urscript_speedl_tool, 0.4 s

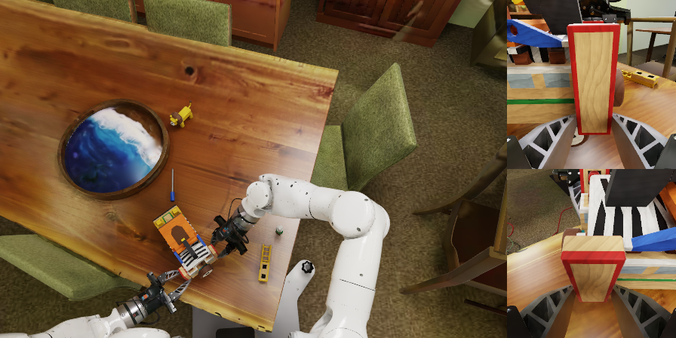R -134 1190 232, -56 70 -44, -62 0 78, 31. L -233 1211 155, 76 27 59, 62 -1 -79, 31. Camera 1285, -1 91 41, 100 1 0

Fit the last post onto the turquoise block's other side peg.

speedl(in_tool([0.007, -0.001, 0.002, 0.00, 0.01, 0.00]), a=5) # right
rq_move(117) # right
speedl(in_tool([0.005, 0.001, 0.004, 0.00, 0.01, 0.00]), a=5) # left
rq_move(117) # left
